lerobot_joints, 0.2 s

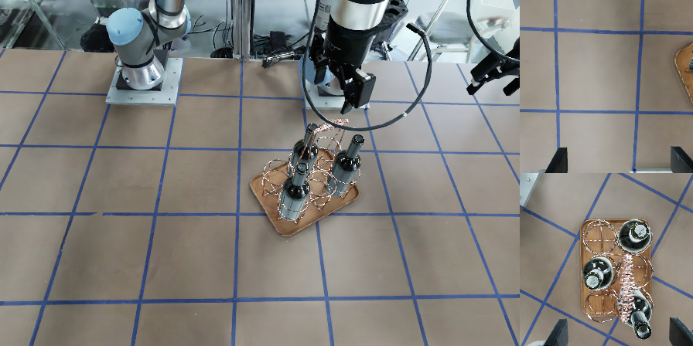R joints 129 -58 41 -74 -85 -79, 455 189 402, -4 7 -100, 88 48 0, 88. L joints -46 -82 -94 -95 90 43, 394 574 366, -3 -2 -100, 3 -100 2, 88. Camera 871 13 820, -49 6 -87, 2 100 5
{"right_j1.pos": 129.3, "right_j2.pos": -58.4, "right_j3.pos": 40.7, "right_j4.pos": -74.3, "right_j5.pos": -85.3, "right_j6.pos": -79.5, "right_grip.pos": 100, "left_j1.pos": -45.7, "left_j2.pos": -82.2, "left_j3.pos": -94.0, "left_j4.pos": -95.4, "left_j5.pos": 90.2, "left_j6.pos": 43.3, "left_grip.pos": 100}

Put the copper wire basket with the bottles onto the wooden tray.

{"done": true}
